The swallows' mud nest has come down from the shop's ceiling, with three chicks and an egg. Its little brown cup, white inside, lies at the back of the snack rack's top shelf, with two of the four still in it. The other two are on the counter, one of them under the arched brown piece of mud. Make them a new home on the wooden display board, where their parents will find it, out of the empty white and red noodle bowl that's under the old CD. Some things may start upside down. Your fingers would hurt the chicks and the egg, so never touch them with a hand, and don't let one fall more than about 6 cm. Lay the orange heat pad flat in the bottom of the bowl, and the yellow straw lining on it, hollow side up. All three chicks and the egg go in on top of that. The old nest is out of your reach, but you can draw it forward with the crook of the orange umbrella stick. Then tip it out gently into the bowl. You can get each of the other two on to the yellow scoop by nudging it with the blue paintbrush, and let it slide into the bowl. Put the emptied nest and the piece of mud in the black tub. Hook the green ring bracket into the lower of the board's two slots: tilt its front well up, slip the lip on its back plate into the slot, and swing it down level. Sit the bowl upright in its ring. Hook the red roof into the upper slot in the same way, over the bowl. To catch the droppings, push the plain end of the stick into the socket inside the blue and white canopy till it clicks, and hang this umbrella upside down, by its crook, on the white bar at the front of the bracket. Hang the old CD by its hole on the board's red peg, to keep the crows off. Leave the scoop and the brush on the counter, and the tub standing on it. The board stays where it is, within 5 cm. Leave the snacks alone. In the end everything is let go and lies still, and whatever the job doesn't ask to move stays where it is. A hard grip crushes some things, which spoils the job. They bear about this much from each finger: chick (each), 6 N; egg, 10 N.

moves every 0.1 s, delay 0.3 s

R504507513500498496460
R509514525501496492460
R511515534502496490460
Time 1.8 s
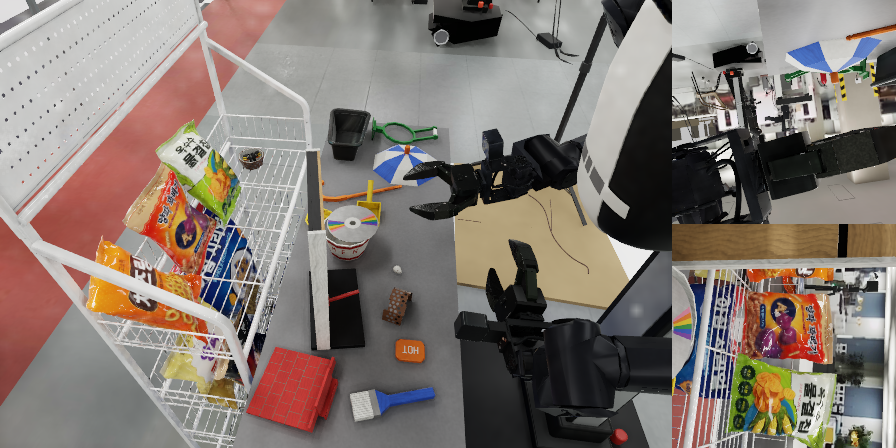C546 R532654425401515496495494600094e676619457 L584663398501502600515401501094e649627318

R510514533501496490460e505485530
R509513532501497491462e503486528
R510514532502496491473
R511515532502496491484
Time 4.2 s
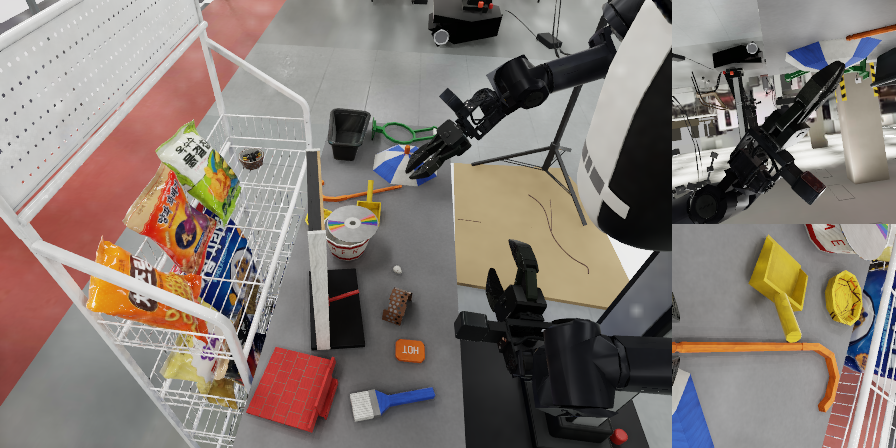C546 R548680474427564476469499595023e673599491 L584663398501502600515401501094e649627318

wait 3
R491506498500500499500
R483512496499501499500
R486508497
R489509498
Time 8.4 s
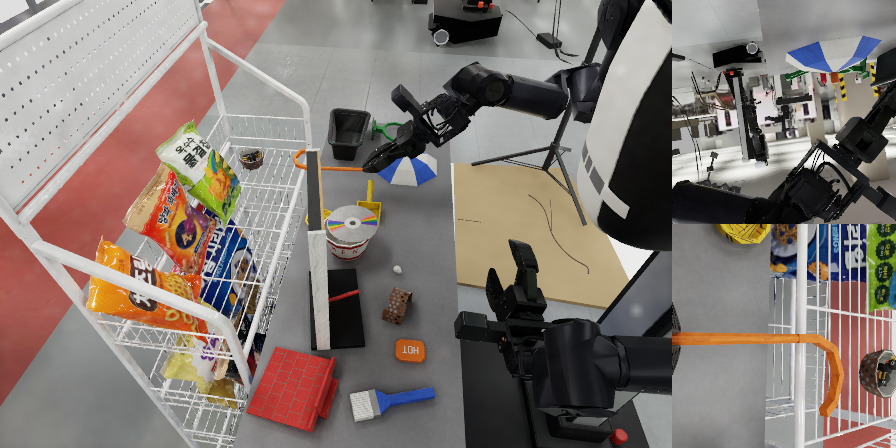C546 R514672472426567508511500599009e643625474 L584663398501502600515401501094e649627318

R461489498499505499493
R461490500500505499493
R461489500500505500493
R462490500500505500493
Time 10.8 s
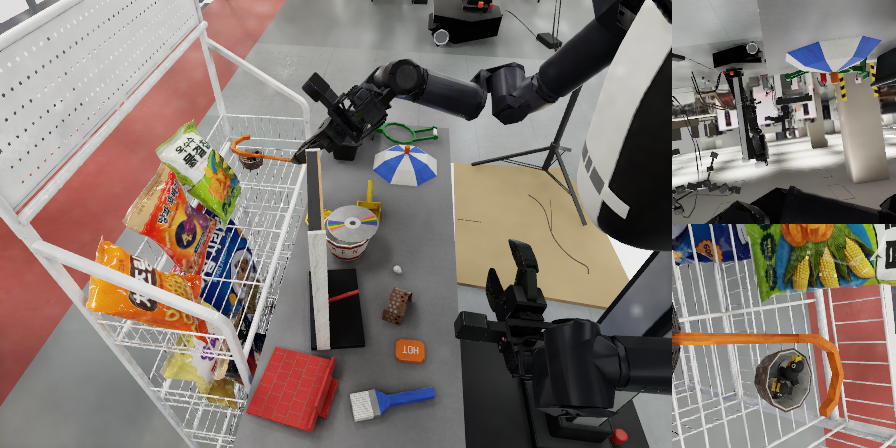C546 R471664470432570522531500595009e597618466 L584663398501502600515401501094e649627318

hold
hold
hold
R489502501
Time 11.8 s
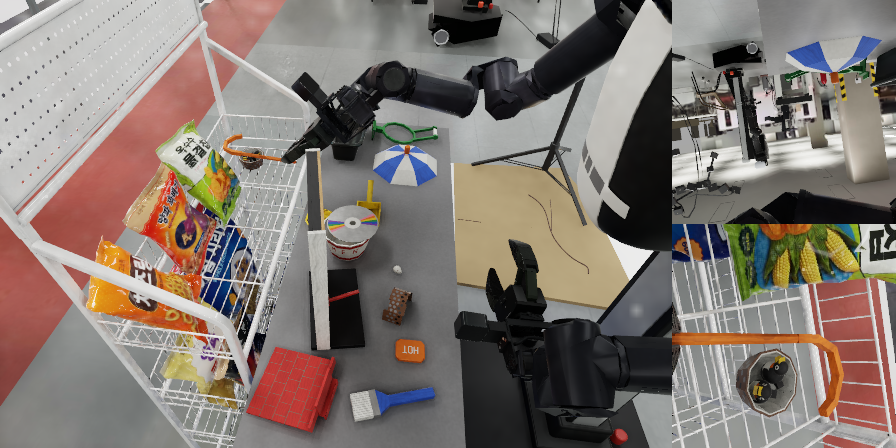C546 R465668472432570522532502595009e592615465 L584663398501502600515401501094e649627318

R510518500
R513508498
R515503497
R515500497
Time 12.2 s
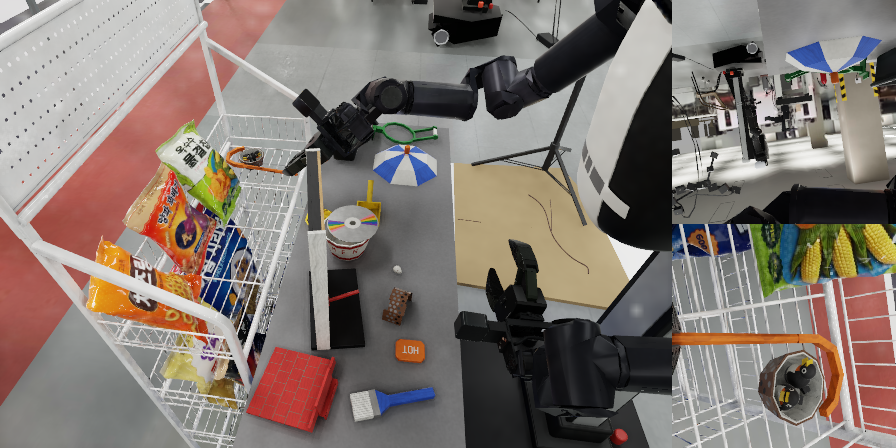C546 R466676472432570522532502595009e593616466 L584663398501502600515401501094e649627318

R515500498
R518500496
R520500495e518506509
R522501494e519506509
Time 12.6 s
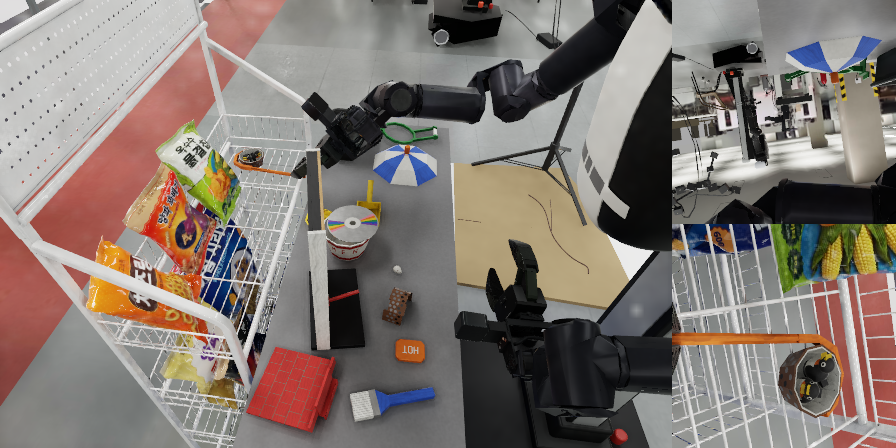C546 R472676471432570522532502595009e599618468 L584663398501502600515401501094e649627318

R522501493
R522501490
R522501492
R521501492
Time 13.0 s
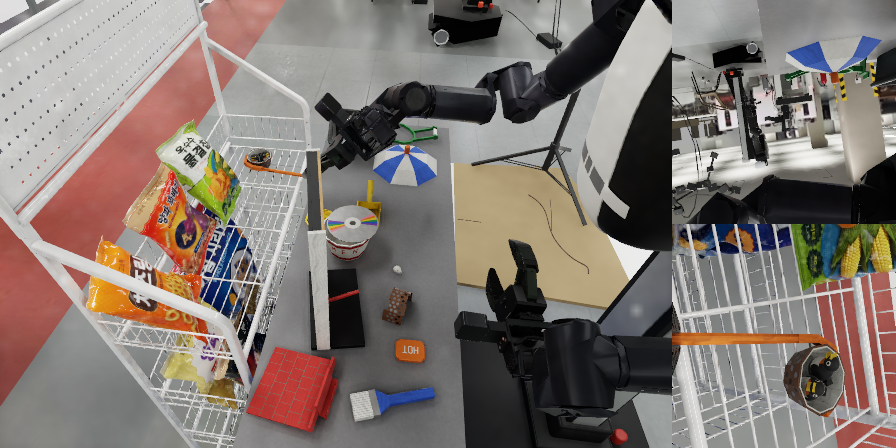C546 R480676469432570522532502595009e606621470 L584663398501502600515401501094e649627318

R521501491
R521500490
R521500490
R513501494
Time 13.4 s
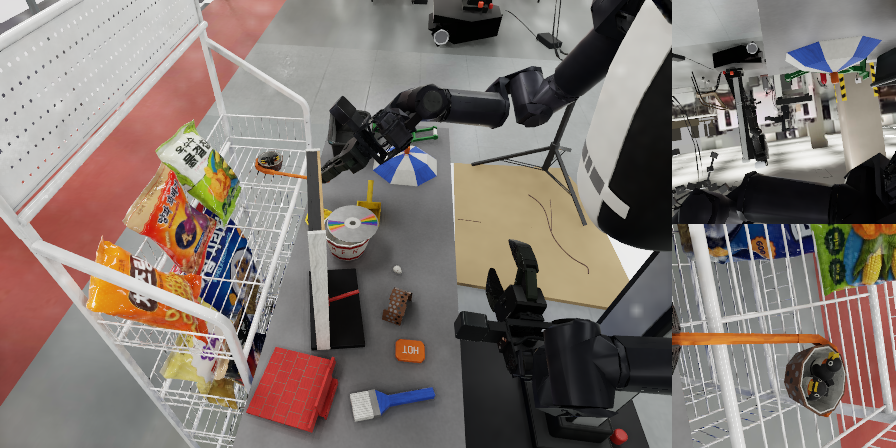C546 R488676466432570522532502595009e613624471 L584663398501502600515401501094e649627318

R512501494
R512500494
R513501493
R508500497
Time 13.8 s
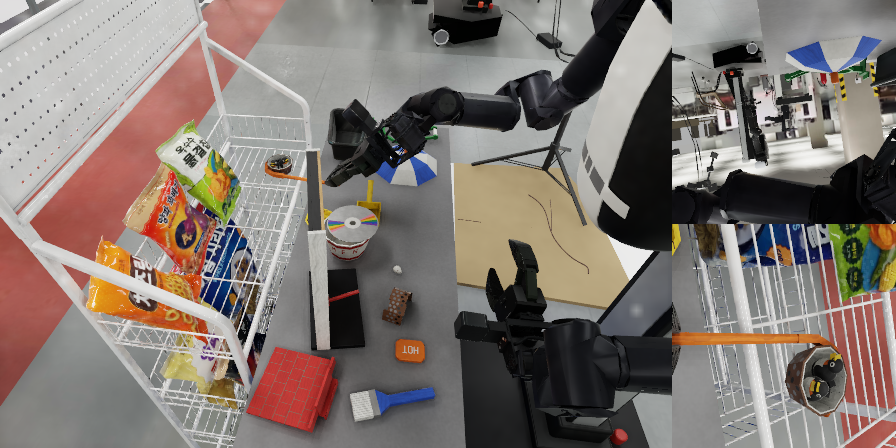C546 R494676463432570522532502595009e619626470 L584663398501502600515401501094e649627318

R506500498
R506500498
R508500496
R508500496
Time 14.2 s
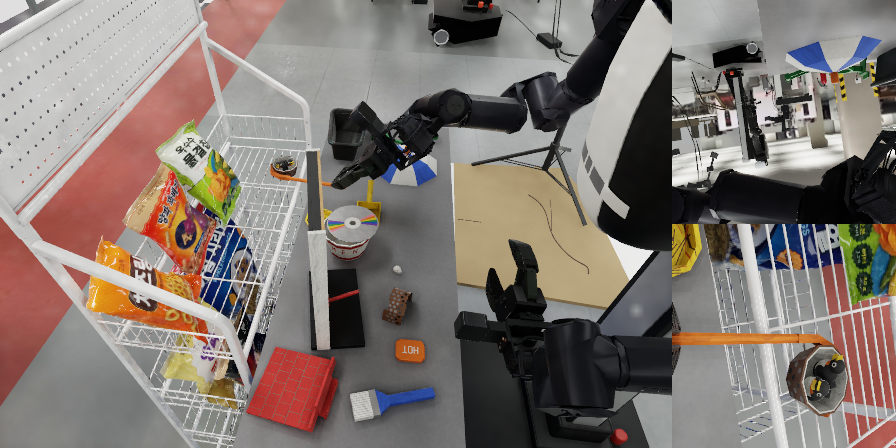C546 R498676461432570521532502595009e622626470 L584663398501502600515401501094e649627318

R507500497
R506500498
R504501499
hold
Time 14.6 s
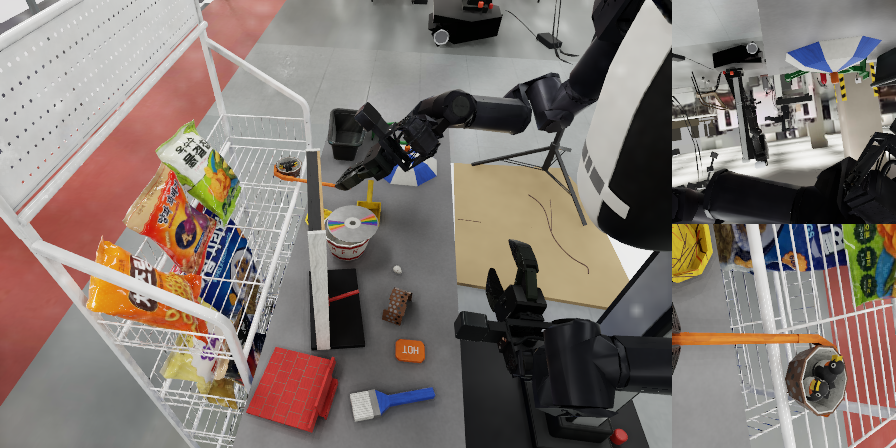C546 R500676459432570521532502595009e624627470 L584663398501502600515401501094e649627318

hold
hold
R492500502
R483499503
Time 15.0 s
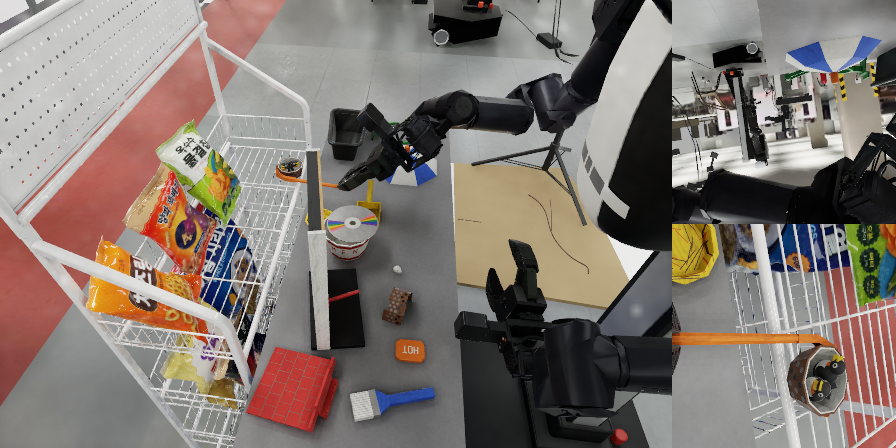C546 R501676459432570521532502595009e624627470 L584663398501502600515401501094e649627318

R479495502
R480492500
R487477500
R494463499
R511469502500499501493
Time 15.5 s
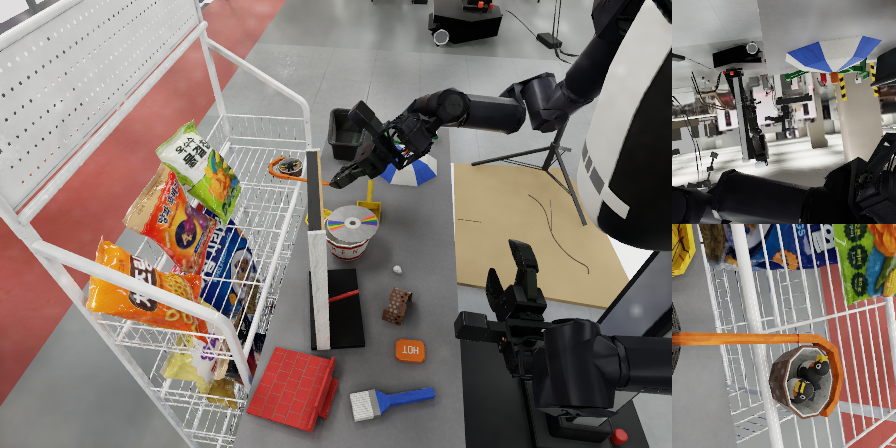C546 R495675461432570522532502595009e620626470 L584663398501502600515401501094e649627318

R526484503500497501493
R533498504501497500493
R533500504501498501493
R535502502500497501493
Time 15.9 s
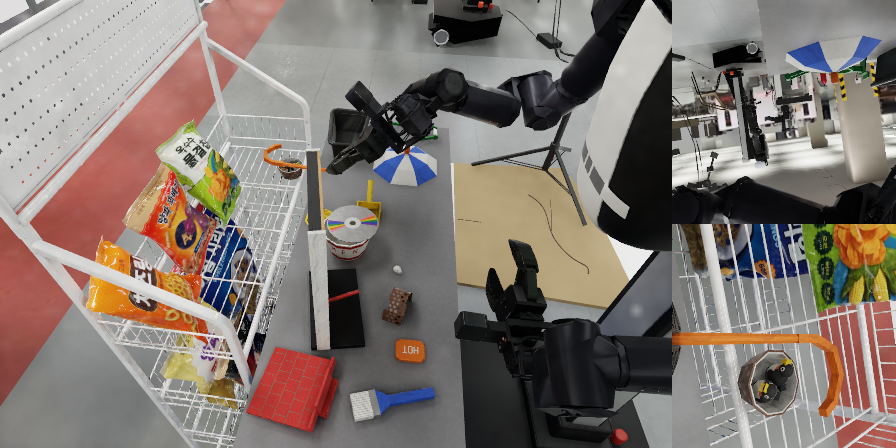C546 R498664461431570520530502595009e621625471 L584663398501502600515401501094e649627318

R538504503500497500493
R524502502
R524503501500498500493
R530502502499497501493
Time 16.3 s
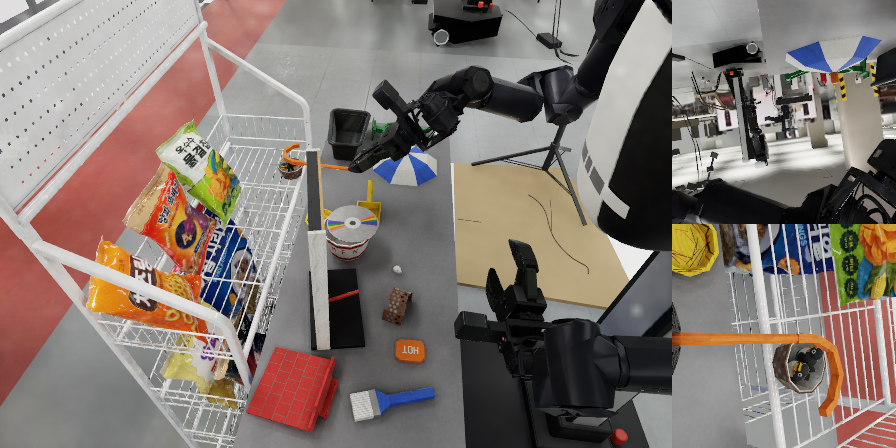C546 R512665463430569519527501596008e634624476 L584663398501502600515401501094e649627318

R538504505500497501493
R524503503
R525504502501498500493
R530503503
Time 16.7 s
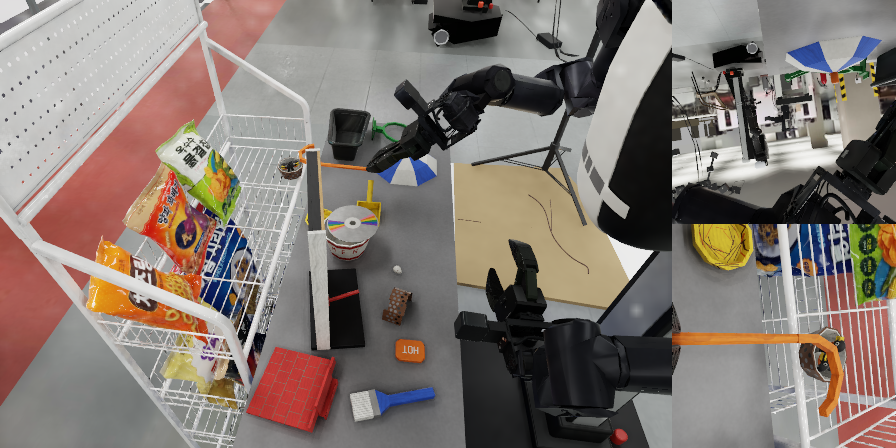C546 R523665464429568516523502597008e647621480 L584663398501502600515401501094e649627318

R538506504500498500493
R525504501
R525506503501498500493
R529507503501497501493
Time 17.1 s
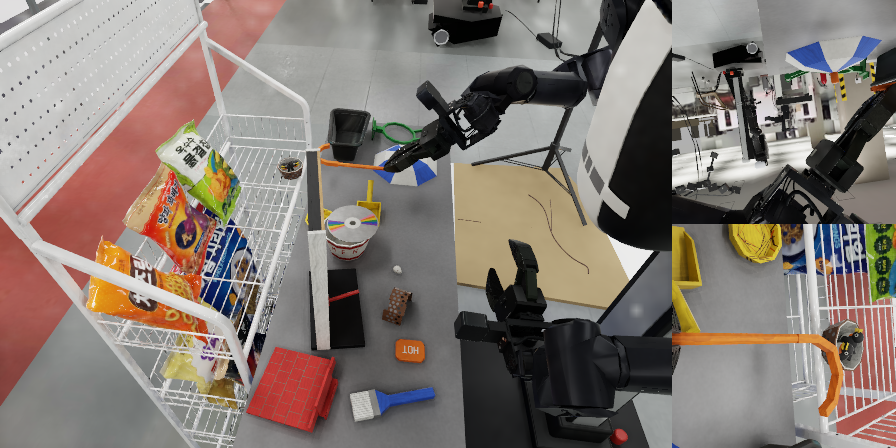C546 R534667465428567514521502598008e659615483 L584663398501502600515401501094e649627318

R538512504500497500493
R525508502
R523514502
R522518502500498500493
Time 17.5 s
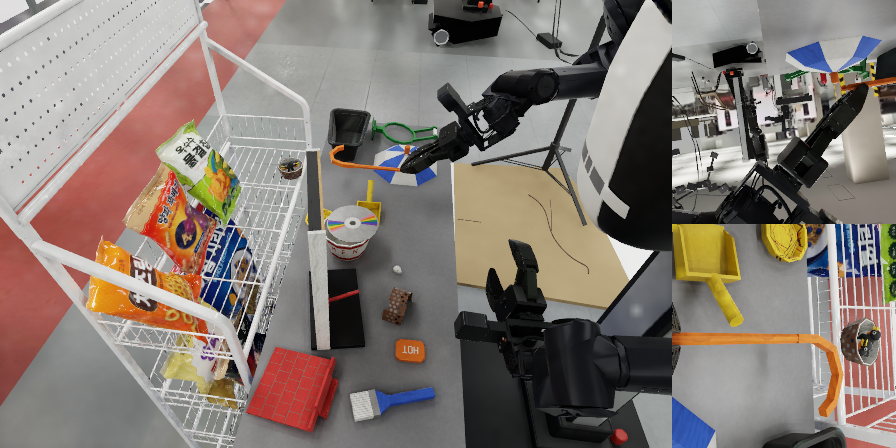C546 R545669466426566512517502598008e671608484 L584663398501502600515401501094e649627318

R527525502
R518517501500499499493
R511516500
R506517499
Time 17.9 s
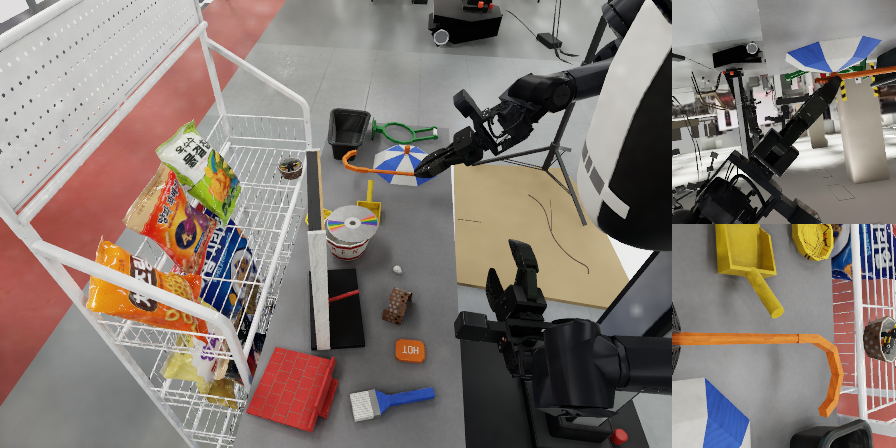C546 R553675468426566511516502599008e678602484 L584663398501502600515401501094e649627318

R507519499
R504513499
R502510499
R501509499
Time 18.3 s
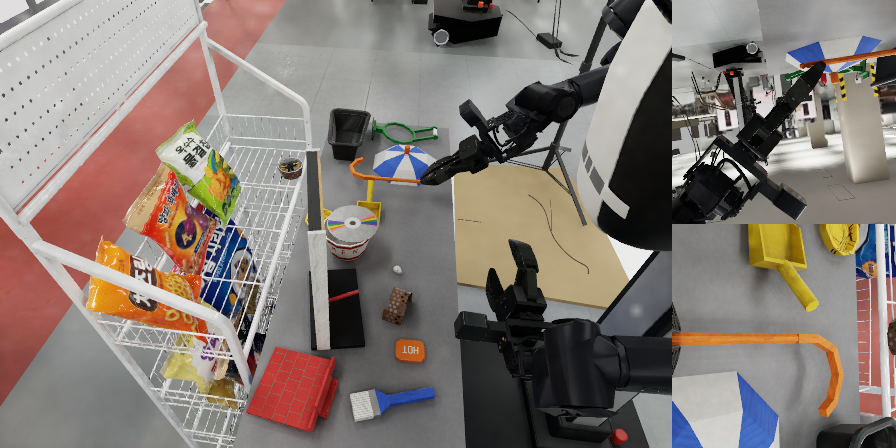C546 R557681468426566510515501599009e681601483 L584663398501502600515401501094e649627318

R501509499
R500508499
R500508499
R500508499
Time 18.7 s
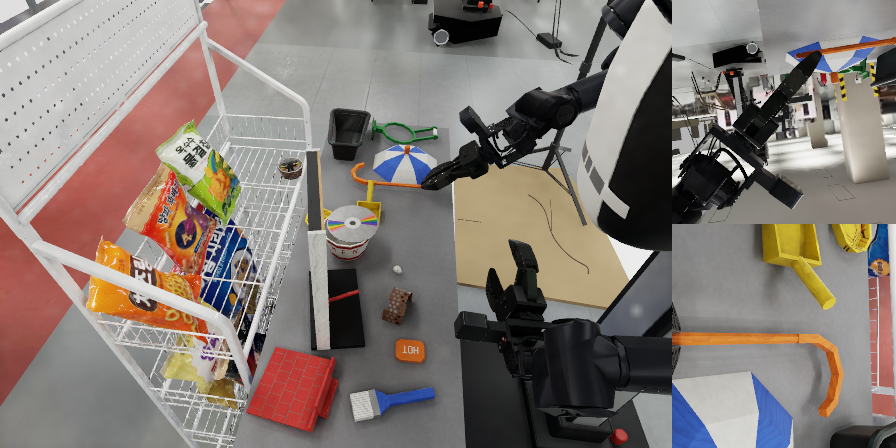C546 R557685468426566511515501599008e680602482 L584663398501502600515401501094e649627318

R500506499
R500503499500499500514
R500501499500499500514
R501501499500500500511
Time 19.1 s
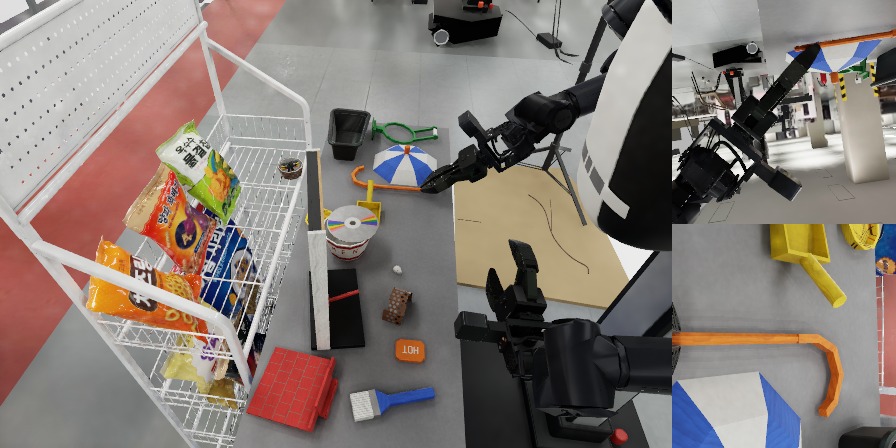C546 R557687468426567511515501599008e680603481 L584663398501502600515401501094e649627318

R501501499500500500505
hold
hold
hold
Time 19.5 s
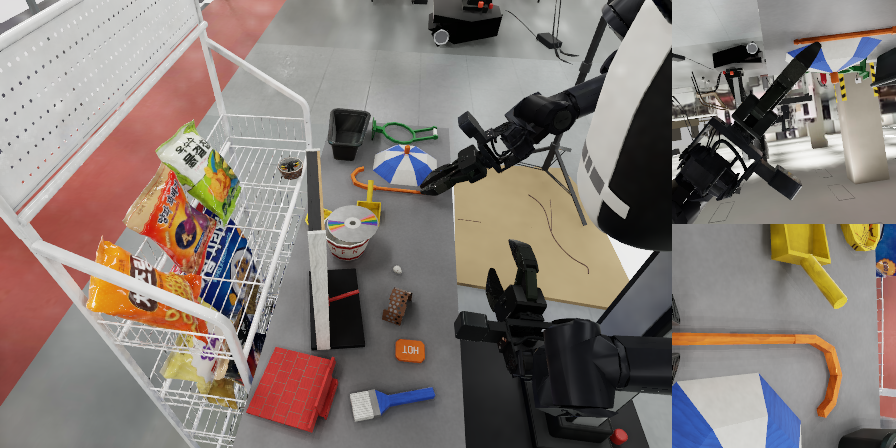C546 R557687468426566510515501599020e680603481 L584663398501502600515401501094e650627319

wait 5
R499487500 L494498491495496502500
R499475499 L488496482491492505500
R492472494492501503500 L484494474488489506500
R487478488484502505500 L484494472487489506500e521489498
R485486489482503506500 L482492471487488507500e520489497
R485491489482503507500 L483493469487489507500
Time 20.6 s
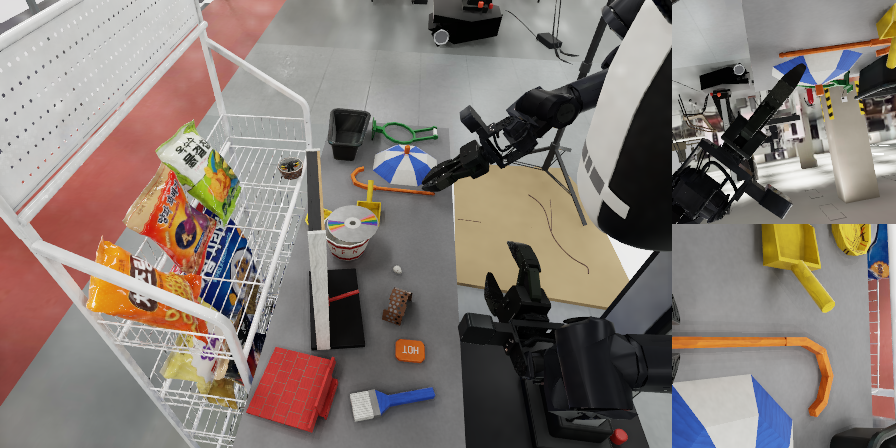C546 R556681465425566507515507599020e681602481 L580662392492512599519403514094e654625319

R486496489482504506505 L483493470486488507500
R486498489482504505505 L483492471486488507500
R484497488482503506500 L484493470487488506500
R485498488482503506500 L484494470487489506500
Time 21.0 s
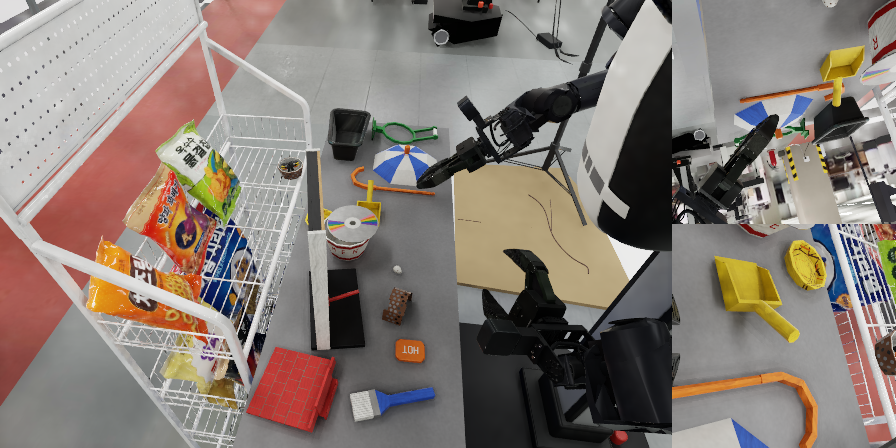C546 R551677459420560492517535592021e682604478 L573659380474529592525410536094e662621319

R486499487482504506500 L485493471487489506500
R485499487482504506500 L484492471487489506500
R485498486481503505500 L485493471487489506500
R485498487481503505500 L485493471486488507500e520479492
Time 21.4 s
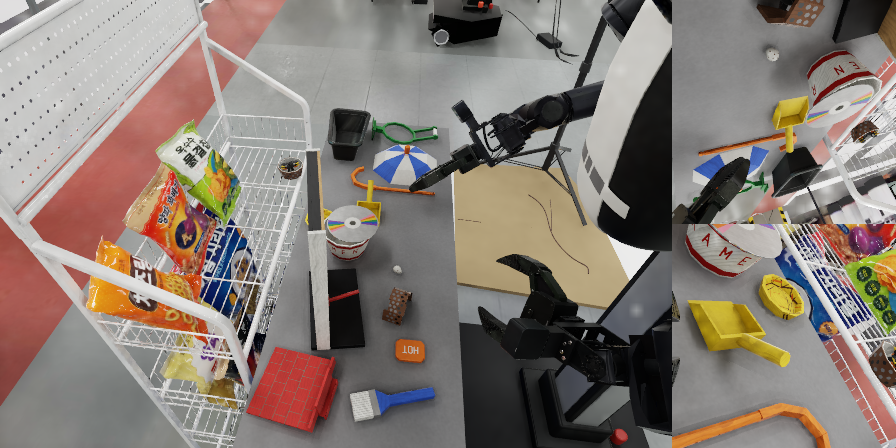C546 R545675454415549481517559579024e680609473 L565656369457543579525421556094e669615318

R485498487481503506500 L486493472486489506500e520478493
R486500486481503506500 L489494474487490505500
R485499487482503505500 L487493476488490506500
R485499486482503505500 L488494478489491505500e512483495
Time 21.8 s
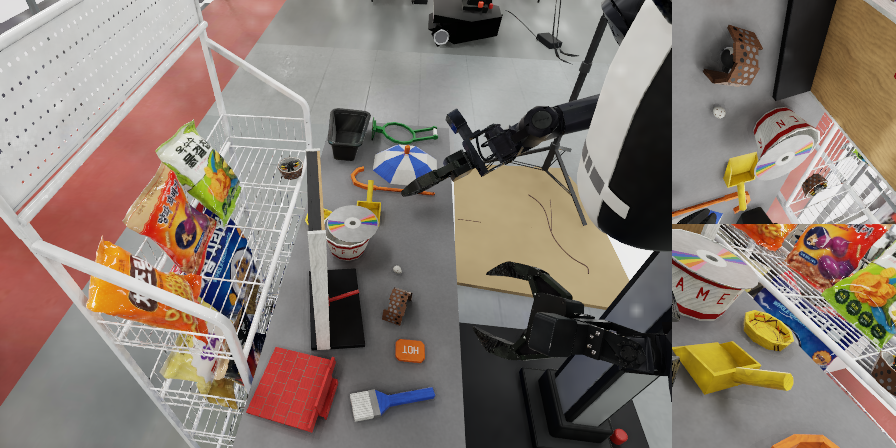C546 R540674447411535473514580558024e677615468 L558653356440552561521436574094e676609316

R485498485481502506500 L495497490495495502500e507487487
R486500485482502505500
R491501492489502503500e489506502 L503502502
R492500492491501503500e490504505 L501502500e500492481
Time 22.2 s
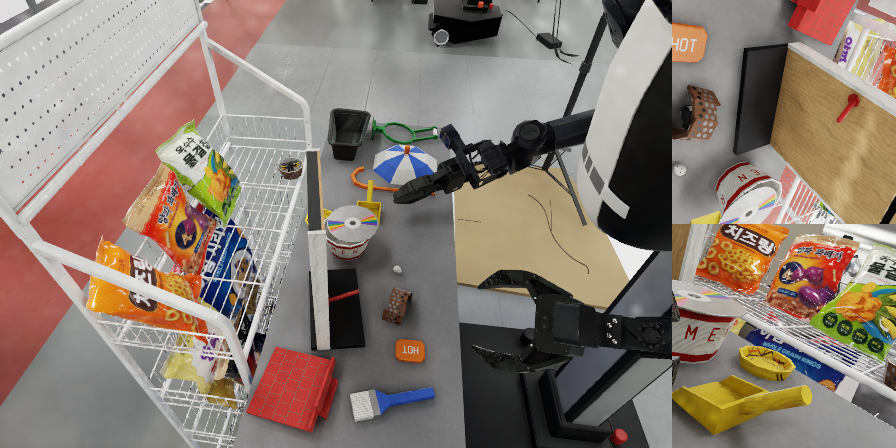C546 R534673441407520469508594534024e672620463 L553650347430555545515449585094e680603314

R493500492490501503500 Le500489475
R492499491489501503500 L504503501
R494499493492501502500
R494499495494501501500 Le498489476
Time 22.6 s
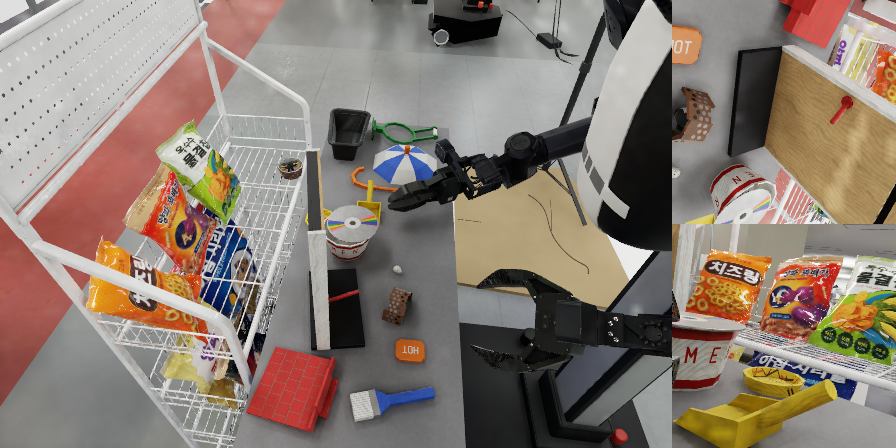C546 R530673438405510469504598518024e667623461 L553651347430555546515449585094e680601310

R494499495494501502500e492502506 Le496486469
R494499494493501502500e491502508 L503503501
R495500494493500502500
R496499494494500502500 Le494488474
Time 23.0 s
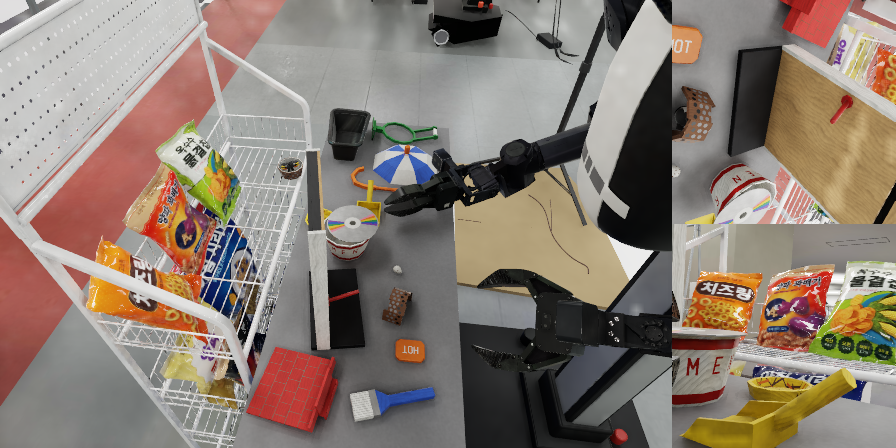C546 R528672436405504470502600507024e664625460 L553651348430555546515449585094e680598304

R497500498 Le494488474
L503503501
hold
L498499499
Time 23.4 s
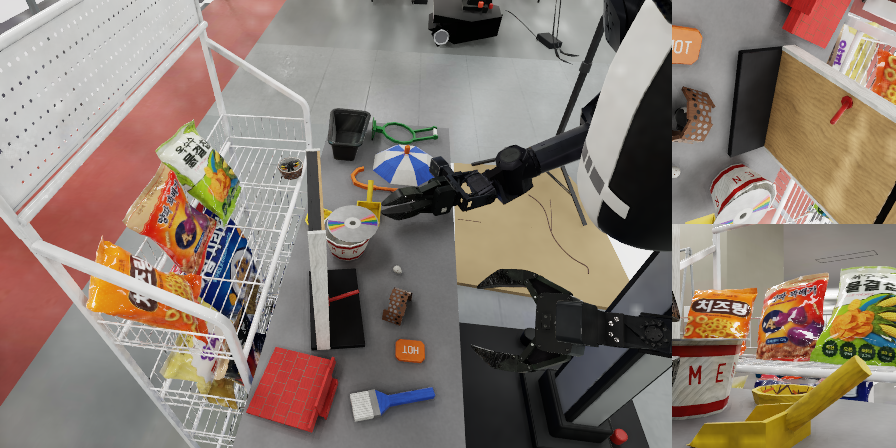C546 R527672434405500470500600500024e662626461 L553651348430555546515449585094e679596299

hold
hold
hold
hold
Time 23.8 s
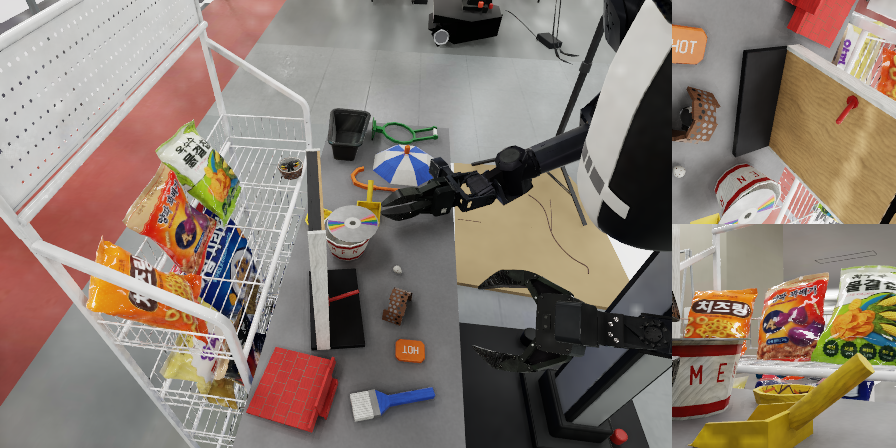C546 R527672434405500470500600500024e662626460 L553651348430555546515449585094e679595297

hold
hold
hold
R492500498
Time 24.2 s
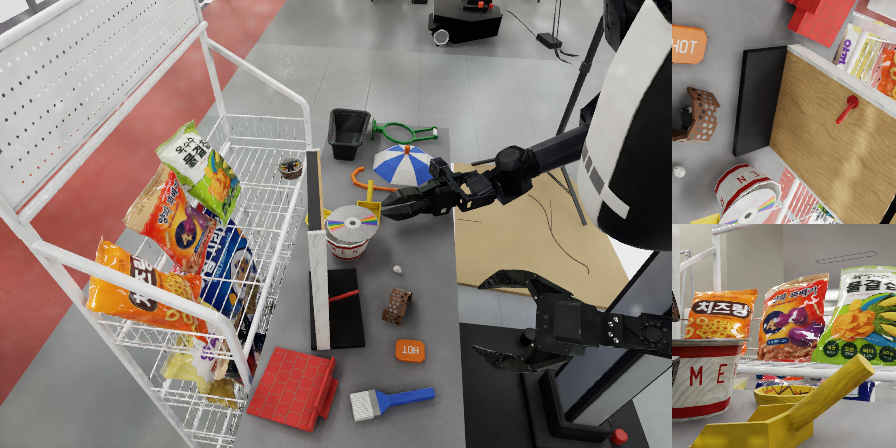C546 R527672434405500470500600500024e661626460 L553651348430555546515449585094e679595296

R486500496
R485499494
R490501495e490501507
R492501496e491500509
R493501496
R493501496
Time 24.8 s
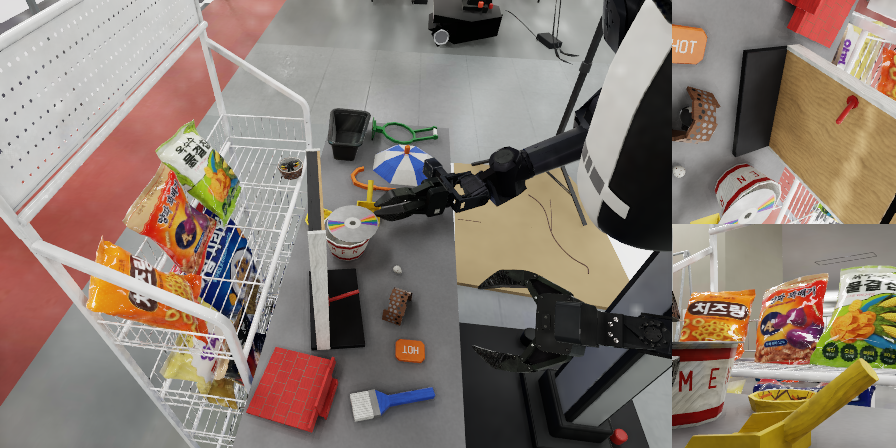C546 R522672433404499471499600499024e658627460 L553651348430555546515449585094e679595296

R493501498
R493501497
R493501497
R496501498500499500475e495500506
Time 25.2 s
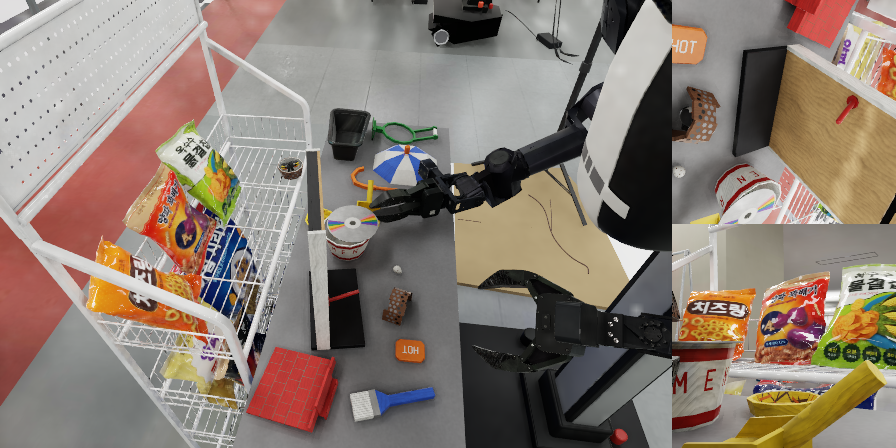C546 R519672432405499470499600500024e655628462 L553651348430555546515449585094e679595296

R499501499501499500475e497499506
R500501500501500499483
hold
hold
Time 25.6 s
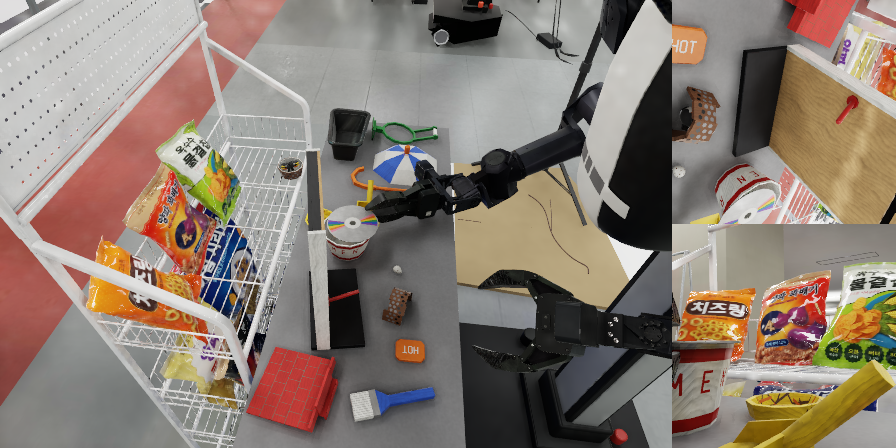C546 R517672431405499469499600500002e653628462 L553651348430555546515449585094e679595296

hold
hold
hold
hold
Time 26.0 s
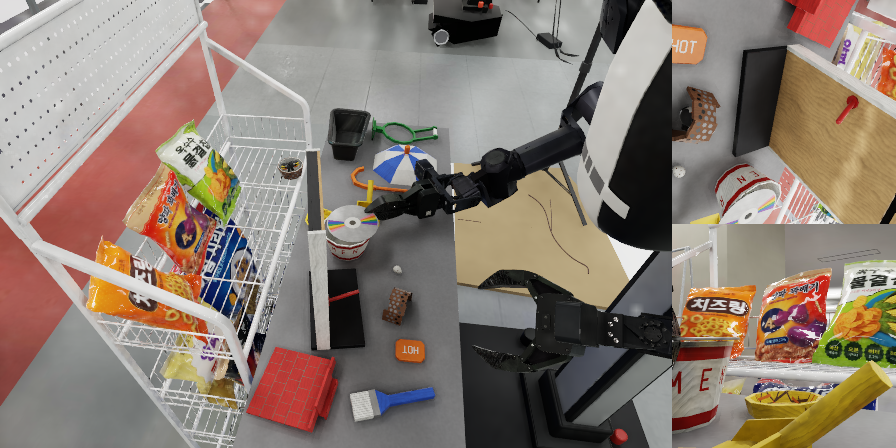C546 R517672431405500470500600500002e654627463 L553651348430555546515449585094e679595296

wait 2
R501488498501499501499
R502476496502498502499
R505472486506493506499
R508474477511489509499
R511478471512487509499
R511479469512487510499
R511480469512487510499
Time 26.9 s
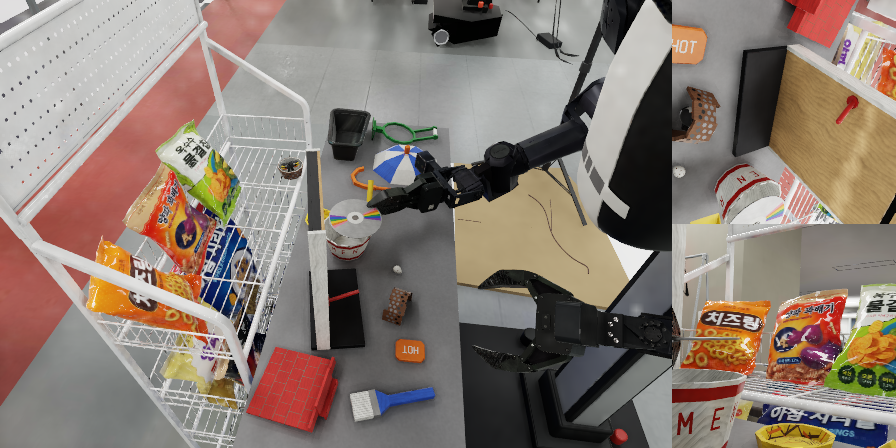C546 R519663426408497462493599509002e655626466 L553651348430555546515449585094e679595296

R511480470512487510499
R510480470512487510499
R508481470512487510499
R506482470512487510499
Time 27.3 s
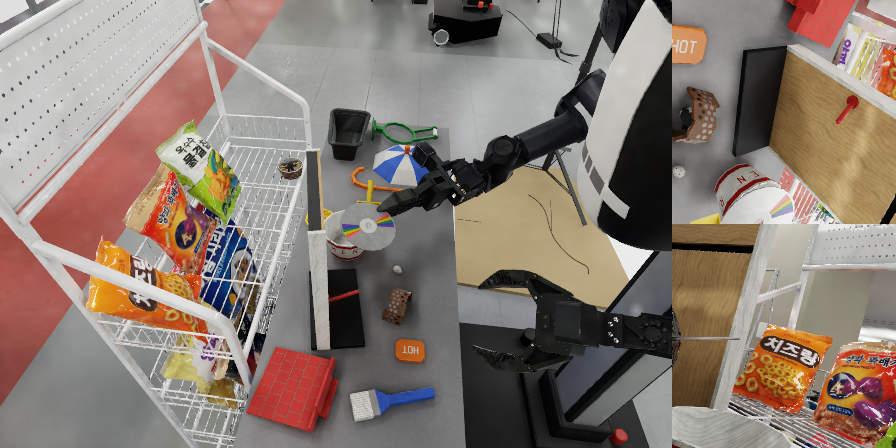C546 R524655414417493445477594523002e654624472 L553651348430555546515449585094e679595296

R504483471512487510499
R502484472512486510499
R500485472512486510499
R497486473512487510499
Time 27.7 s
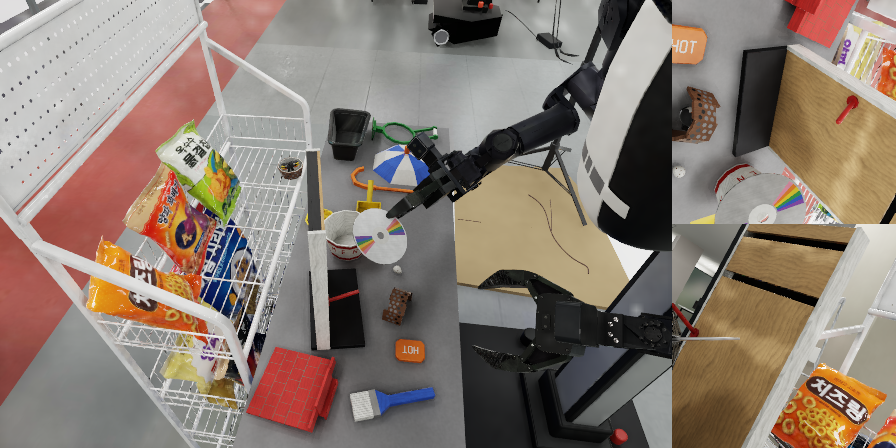C546 R527649402429493430459585533002e648623477 L553651348430555546515449585094e679595296

R497487472512487510499
R494488473513487510499
R492489474513487510499
R489490475512487511499
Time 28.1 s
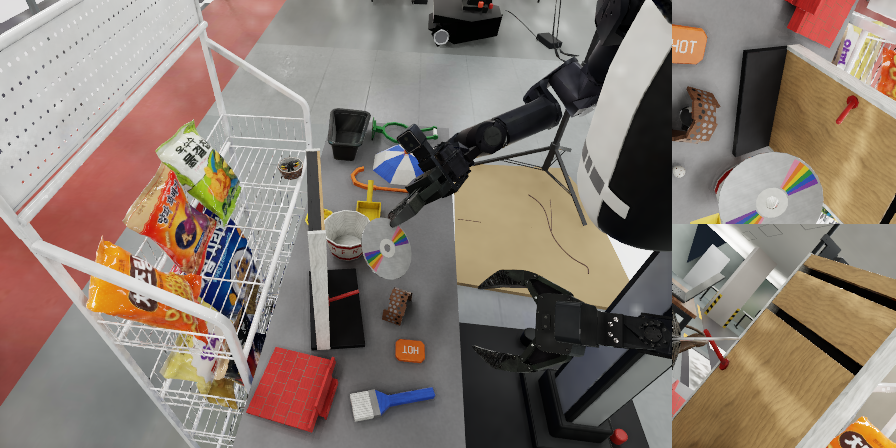C546 R527644390444498417442572537002e638622480 L553651348430555546515449585094e679595296

R487492476512487510499
R485493475512487510499
R485493477512488510499
R490496486508492506499
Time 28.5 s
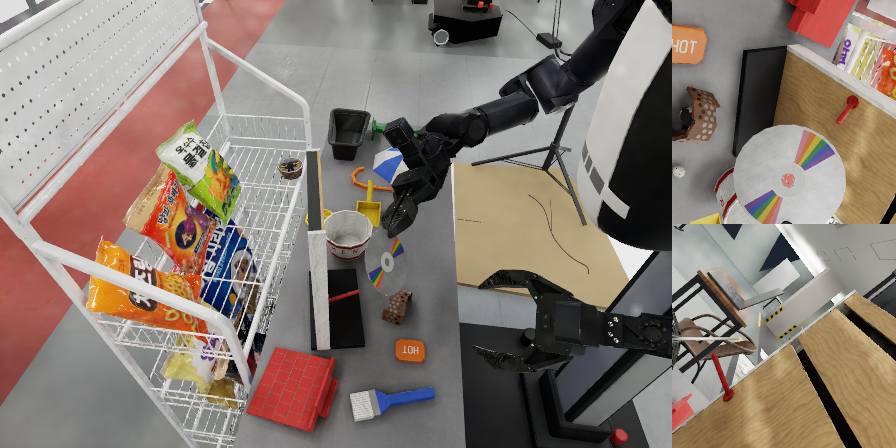C546 R524641380460507408426556536002e624621481 L553651348430555546515449585094e679595296

R492497488506494505499
R493500488507493505499
R493496487506493505499
R492497491505495504499
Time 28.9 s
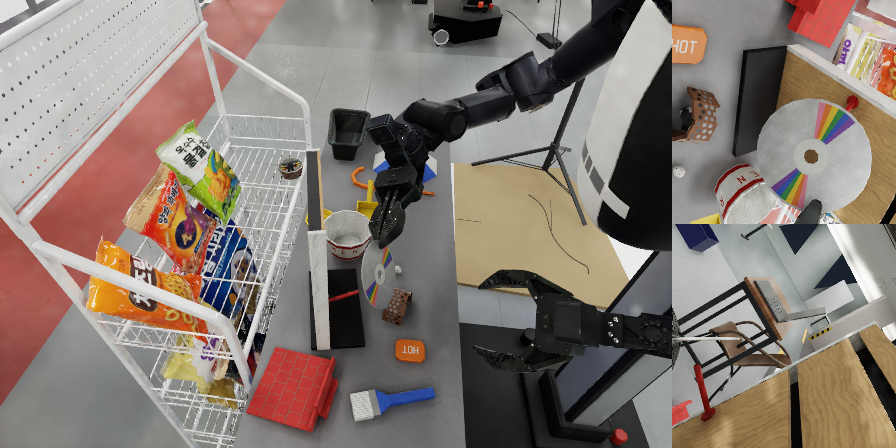C546 R519639373471515405416543532002e610619478 L553651348430555546515449585094e679595296

R496500495503497502499
R497500496503498501499
R496500496504497502499
R495498494504497503499
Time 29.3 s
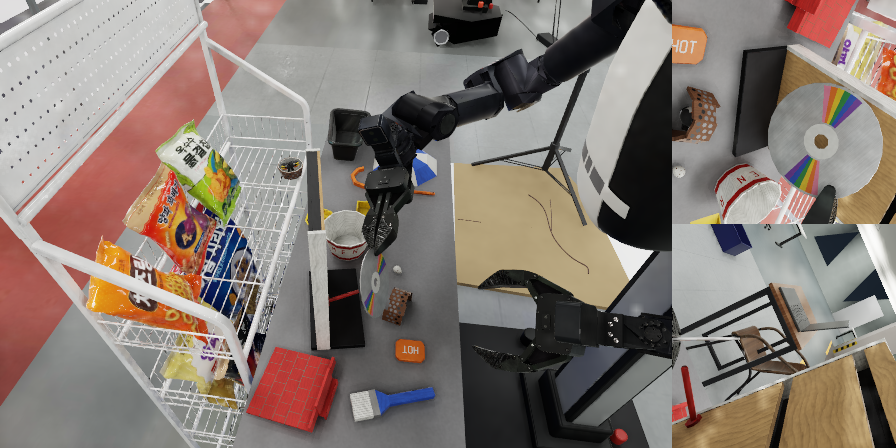C546 R517637368478519404411537528002e603617477 L553651348430555546515449585094e679595296

R495499494503497503499
R497500494503497502499
R497500497503498501499
R498500500
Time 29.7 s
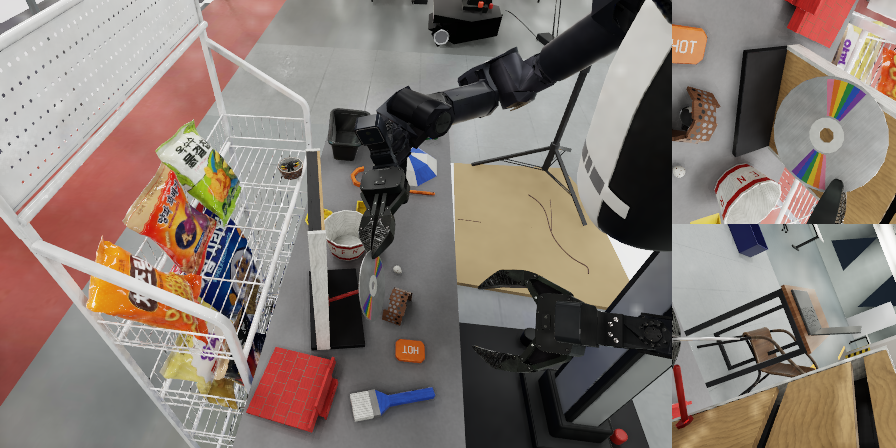C546 R516637366481523405409533526002e600615475 L553651348430555546515449585094e679595296

hold
hold
hold
hold
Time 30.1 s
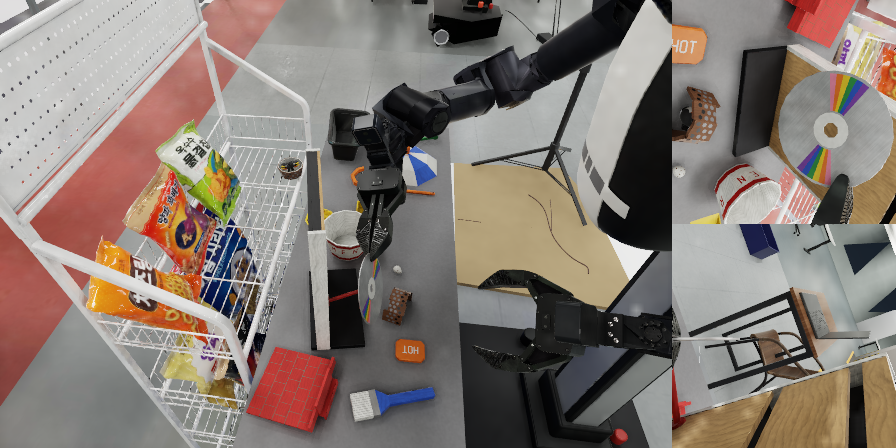C546 R516637365482525405408531525002e597614475 L553651348430555546515449585094e679595296

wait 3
R497501500
R494501500
R493501500
R494501500
R494501499
R493501499
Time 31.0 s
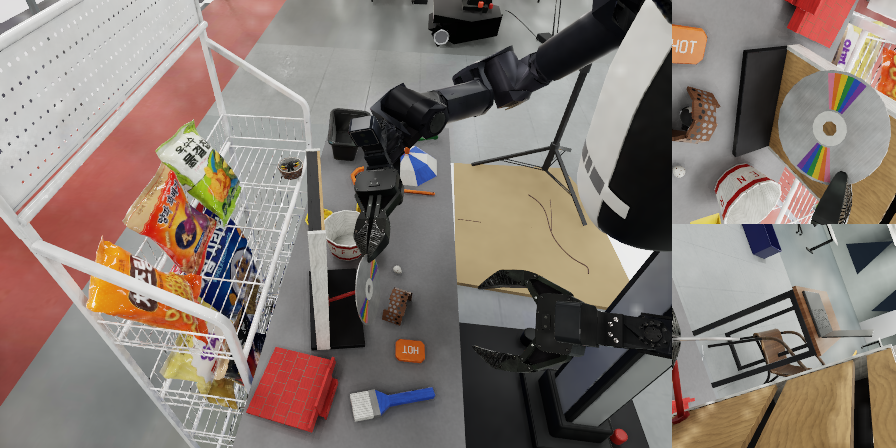C546 R514638365482525405408531525002e596614474 L553651348430555546515449585094e679595296

R493501499
R494502500
R494502499
R493502499
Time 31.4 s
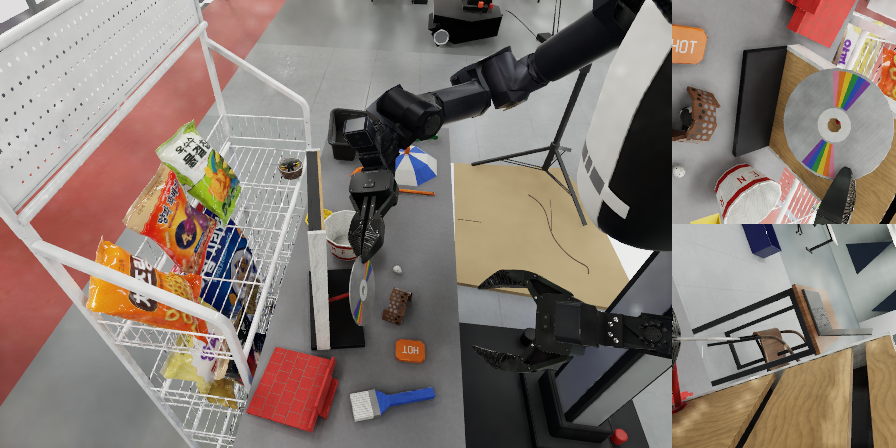C546 R511639365482525405408531525002e595614472 L553651348430555546515449585094e679595296

R493502499
R494501499
R494501499
R493501499
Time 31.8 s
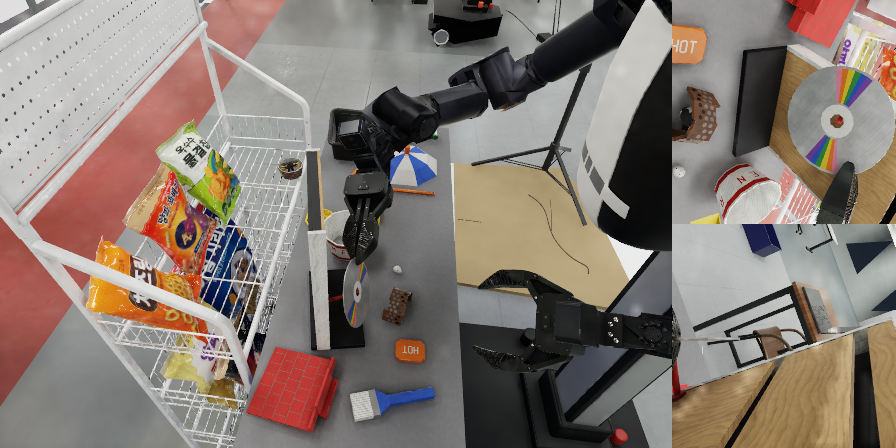C546 R509640365482525405408531525002e593613471 L553651348430555546515449585094e679595296

R493502499
R494502499
R497501499
hold
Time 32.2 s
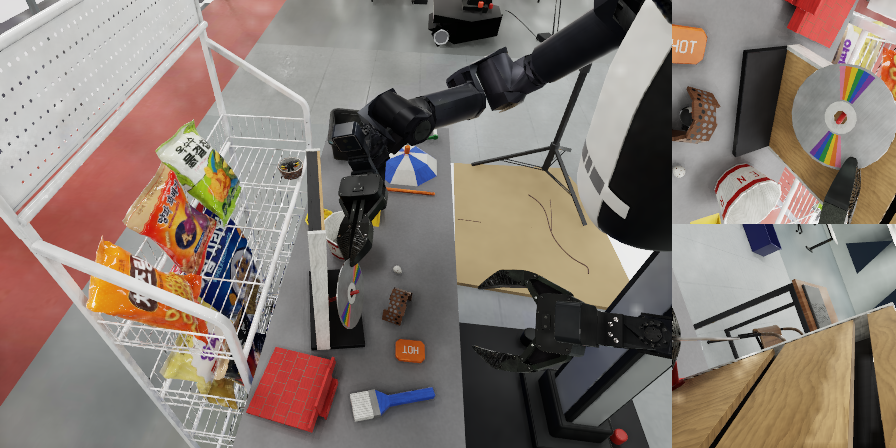C546 R506641365482525405408531525002e592613469 L553651348430555546515449585094e679595296

hold
hold
hold
hold
